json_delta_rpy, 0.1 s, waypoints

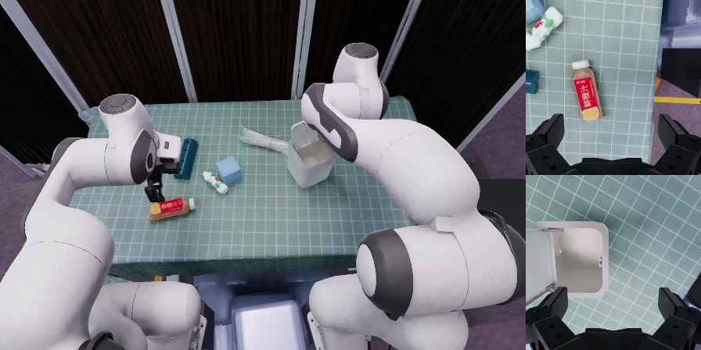R 458 -245 307, 0 0 -100, -91 -43 0, 85. L 328 251 299, -2 0 -100, -100 -1 2, 85. Camera -108 -16 1101, 50 -2 -87, -4 -100 0

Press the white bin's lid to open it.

{"done": true}
